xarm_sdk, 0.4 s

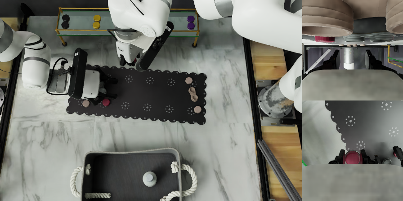R 114 -10 136, -1 -2 -100, -88 47 0, 27. L 40 62 40, -1 -94 -35, 100 -1 -1, 52. Camera -340 -81 978, 34 1 -94, 1 -100 -1
right.set_servo_cartesian([114.1, -9.6, 136.3, -179.9, -1.0, -117.8])
right.set_gripper_position(262)
left.set_servo_cartesian([40.0, 62.2, 39.5, -179.1, 69.8, 90.5])
left.set_gripper_position(494)

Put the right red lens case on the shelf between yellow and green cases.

right.set_servo_cartesian([215.5, 45.4, 165.5, -180.0, -0.2, -155.8])
right.set_gripper_position(204)
left.set_servo_cartesian([40.1, 62.2, 39.3, -179.0, 69.9, 90.7])
left.set_gripper_position(495)
